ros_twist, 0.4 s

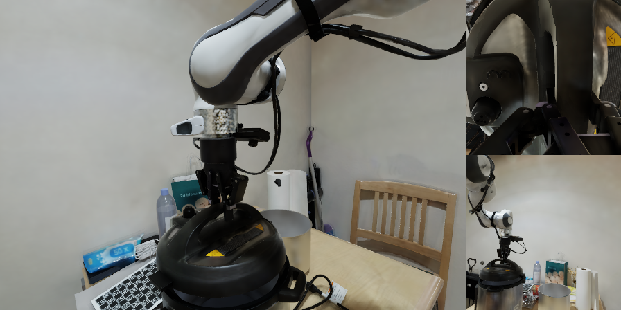R 595 225 336, 0 1 -100, -99 -17 0, 35. Camera 201 468 535, 81 -57 -16, -58 -81 -5

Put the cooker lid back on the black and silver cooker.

twist: {linear: {x: -0.001, y: 0.001, z: -0.001}, angular: {x: 0.00, y: 0.00, z: 0.00}}
gripper: {position: 0.000}
